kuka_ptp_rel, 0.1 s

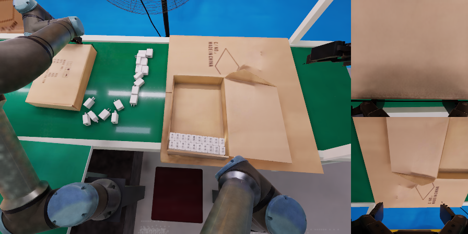R joints 46 -127 111 -95 -70 -40, 377 -356 427, 48 2 -87, -1 100 2, 88. L joints 105 -40 68 -134 -95 16, 779 629 34, 27 -1 -96, 2 100 0, 88. Camera 70 -6 778, 37 4 -93, 6 -100 -2

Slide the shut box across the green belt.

L: PTP_REL {A1 0.38, A2 -1.89, A3 3.69, A4 -1.73, A5 -0.10, A6 0.36}
